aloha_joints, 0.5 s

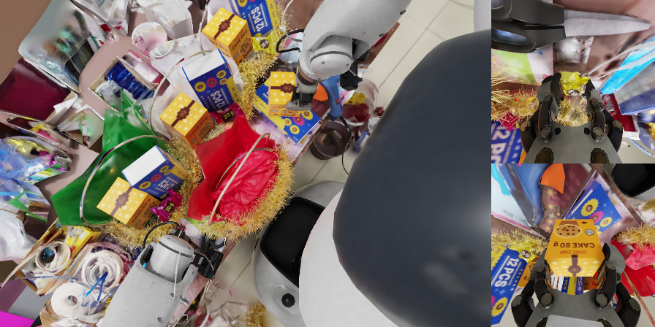R joints 48 -60 -85 -124 -147 -13 -14, 296 -261 129, 9 7 -99, -56 83 1, 89. L joints -3 -50 48 -103 119 -40 -6, 333 243 22, 17 4 -99, -19 98 0, 42. Camera 219 69 975, 9 -12 -99, -82 -58 0
[-0.055, -0.873, 0.831, -1.799, 2.071, -0.706, -0.102, 0.35, 0.839, -1.047, -1.484, -2.167, -2.567, -0.225, -0.238, 0.74]

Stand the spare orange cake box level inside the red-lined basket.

[-0.317, -0.666, 0.816, -2.090, 1.702, -0.927, -0.136, 0.30, 1.003, -1.004, -1.398, -2.375, -2.118, -0.470, -0.380, 0.68]
